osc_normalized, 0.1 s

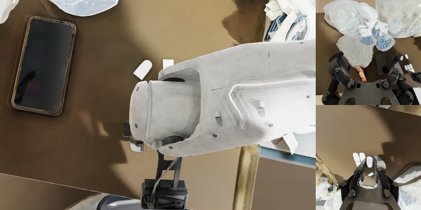R 262 71 26, -1 -3 -100, 4 100 -3, 16. L 455 342 250, 77 -22 -59, -27 -96 1, 120. Camera 157 214 880, 18 -18 -97, -3 -98 18

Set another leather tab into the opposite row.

[-0.021, 0.005, -0.015, -0.003, 0.002, 0.008, 0.79, 0.000, 0.000, 0.000, 0.000, 0.000, 0.000, -1.00]
